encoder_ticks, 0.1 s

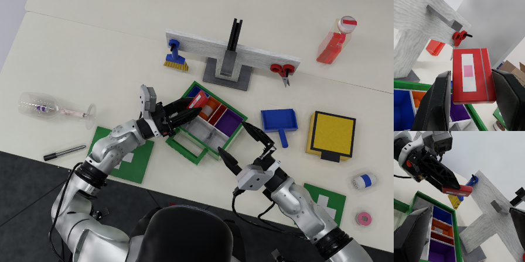R joints -29 -70 41 -30 22 -13 -1, 272 -30 180, 53 85 -1, 66 -41 62, 72. L joints -22 43 -14 -5 -78 17 -26, 332 70 147, 62 -78 11, -67 -44 60, 36. Camera 74 -2 940, 25 6 -97, 24 -97 0
1718,1251,2519,1710,2296,1905,2038,72,1799,2538,1889,1990,1162,2244,1756,36

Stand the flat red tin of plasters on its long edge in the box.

1718,1251,2520,1706,2295,1907,2038,72,1814,2455,1860,1972,1126,2226,1685,0
